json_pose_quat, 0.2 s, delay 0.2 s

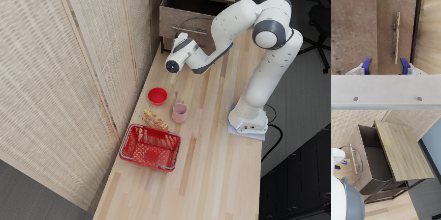R 412 -237 261, -2 -91 -42, 0 42 -91, 51. Camera 252 772 1226, 13 -51 -85, -97 -26 0
{"arm": {"position": [0.412, -0.237, 0.261], "rotation": [0.007, -0.004, -0.843, 0.538], "gripper": 0.051}}

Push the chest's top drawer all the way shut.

{"arm": {"position": [0.413, -0.298, 0.259], "rotation": [0.004, -0.005, -0.818, 0.575], "gripper": 0.050}}
